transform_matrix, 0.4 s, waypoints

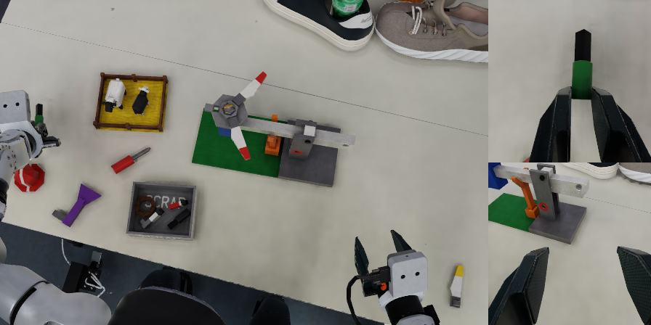R 247 -226 151, 83 43 -36, 46 -89 -1, 54. L 304 407 39, 53 25 -81, 42 -91 -1, 15. Camera 79 -60 947, 28 8 -96, 27 -96 0
right matrix: 0.327 0.456 0.828 0.247 0.154 -0.890 0.430 -0.226 0.932 -0.013 -0.361 0.151; gripper: 0.054
left matrix: 0.739 0.419 0.528 0.304 0.336 -0.908 0.250 0.407 0.584 -0.007 -0.812 0.039; gripper: 0.015

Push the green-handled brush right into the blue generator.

right matrix: 0.327 0.456 0.827 0.247 0.153 -0.890 0.430 -0.226 0.932 -0.014 -0.361 0.151
left matrix: 0.732 0.428 0.530 0.305 0.346 -0.904 0.252 0.407 0.587 -0.001 -0.810 0.041; gripper: 0.005
